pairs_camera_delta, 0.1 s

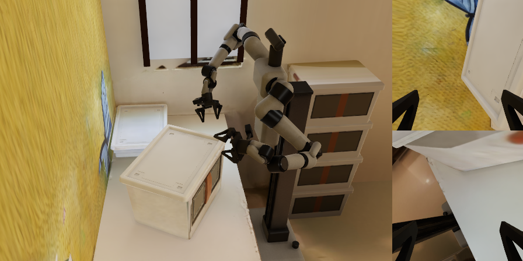R 73 -62 2035, 13 99 -11, -79 17 58, 89. L 96 55 1538, -80 -7 59, 36 74 57, 89. Camera 1381, 0 -83 -56

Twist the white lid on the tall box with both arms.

R: position x=+4 y=+6 z=-5 rotation rx=-3.8 ry=+4.8 rz=+0.9 | L: position x=+1 y=+14 z=-2 rotation rx=+10.1 ry=-1.1 rz=-3.1
